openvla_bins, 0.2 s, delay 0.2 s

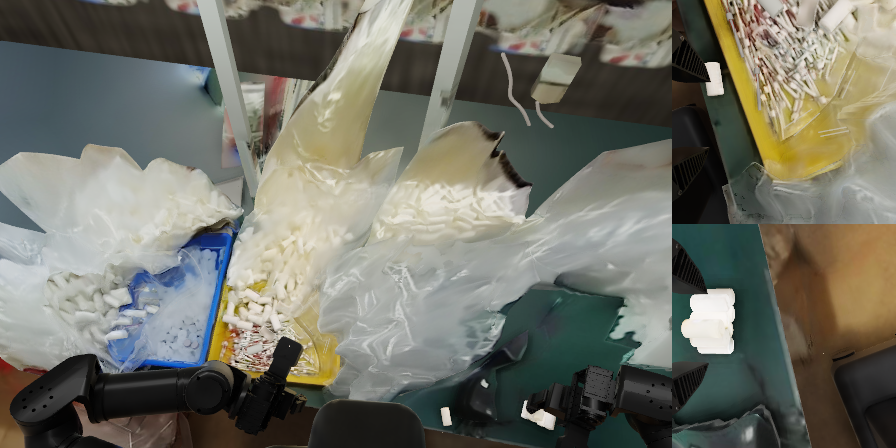R 471 425 1097, 0 49 87, -91 -35 20, 56. L -111 385 1111, 14 26 96, 90 37 -23, 54. Camera 1252, 0 -49 -87

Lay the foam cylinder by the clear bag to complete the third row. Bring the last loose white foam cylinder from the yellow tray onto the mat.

128 128 128 128 128 128 152 121 129 131 127 125 124 150
